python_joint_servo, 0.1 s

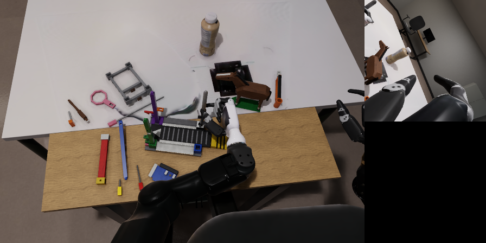R joints -8 -62 16 -23 3 7 -46, 428 -341 317, 85 52 -2, 25 -38 89, 27, tips -1 92 171, -1 139 178, -14 100 120, -32 100 120, -50 102 118. L joints -54 -11 -59 24 131 -12 -72, 520 -29 139, 56 79 -25, 82 -58 2, 11, tips -1 105 161, -4 137 172, 7 102 116, 26 106 115, 44 111 111. Camera 117 64 872, 44 -3 -90, -8 -100 0
right.servo_j([-0.132, -1.077, 0.271, -0.407, 0.048, 0.128, -0.799])
right.gripper.move(0.027)
right.move_thumb(-0.001, 0.092, 0.171)
right.move_index(-0.001, 0.139, 0.178)
right.move_middle(-0.014, 0.100, 0.120)
right.move_ring(-0.032, 0.100, 0.120)
right.move_little(-0.050, 0.102, 0.118)
left.servo_j([-0.951, -0.186, -1.031, 0.427, 2.290, -0.211, -1.251])
left.gripper.move(0.011)
left.move_thumb(-0.001, 0.105, 0.161)
left.move_index(-0.004, 0.137, 0.172)
left.move_middle(0.007, 0.102, 0.116)
left.move_ring(0.026, 0.106, 0.115)
left.move_little(0.044, 0.111, 0.111)

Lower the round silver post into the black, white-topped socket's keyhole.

right.gripper.move(0.032)
right.move_ring(-0.032, 0.100, 0.119)
left.servo_j([-0.934, -0.177, -1.037, 0.412, 2.296, -0.210, -1.254])
left.gripper.move(0.000)
left.move_index(-0.004, 0.136, 0.172)
